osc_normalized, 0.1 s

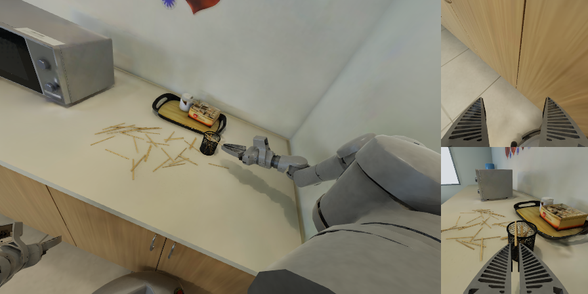R 545 -497 108, 81 43 -39, 47 -88 0, 13. L 455 224 -177, 53 -2 -85, -2 -100 1, 119. Base. Head -33 45. Camera 60 -10 640, 57 -54 -62, -45 -84 32

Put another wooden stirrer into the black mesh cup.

[0.012, 0.005, -0.001, 0.000, 0.000, 0.000, 0.76, 0.000, 0.000, 0.000, 0.000, 0.000, 0.000, -0.98, 0.000, 0.000, 0.000, 0.000, 0.000]
